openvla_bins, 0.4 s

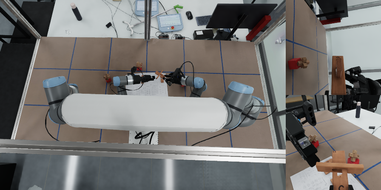R 186 -147 1435, -69 -20 69, 52 -80 29, 27. L 85 -140 1425, 97 -10 22, 19 -21 -96, 38. Camera 1635, -1 -30 -95

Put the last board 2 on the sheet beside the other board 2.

128 128 128 128 128 128 1 134 127 129 128 128 128 112
